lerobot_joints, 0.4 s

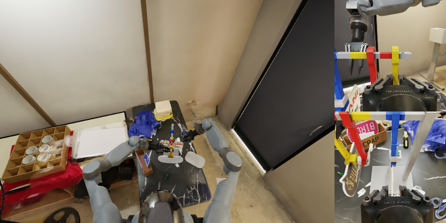R joints 14 60 -60 42 34 -6 -74, 652 -176 230, 5 57 -82, 100 -8 0, 26. L joints 1 -51 58 -70 -63 -8 57, 516 -52 289, -8 -96 -26, -100 8 0, 14. Camera -47 -12 1398, 66 -1 -75, -1 -100 1
{"right_j1.pos": 13.6, "right_j2.pos": 59.8, "right_j3.pos": -59.7, "right_j4.pos": 41.6, "right_j5.pos": 33.7, "right_j6.pos": -5.8, "right_j7.pos": -73.8, "right_grip.pos": 25, "left_j1.pos": 1.0, "left_j2.pos": -50.7, "left_j3.pos": 57.5, "left_j4.pos": -69.5, "left_j5.pos": -63.2, "left_j6.pos": -8.4, "left_j7.pos": 57.3, "left_grip.pos": 14}

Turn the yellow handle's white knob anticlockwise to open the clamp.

{"right_j1.pos": 13.6, "right_j2.pos": 59.8, "right_j3.pos": -59.7, "right_j4.pos": 41.6, "right_j5.pos": 33.7, "right_j6.pos": -5.8, "right_j7.pos": -73.8, "right_grip.pos": 25, "left_j1.pos": 2.4, "left_j2.pos": -43.7, "left_j3.pos": 58.2, "left_j4.pos": -81.9, "left_j5.pos": -61.6, "left_j6.pos": -7.9, "left_j7.pos": 51.5, "left_grip.pos": 0}
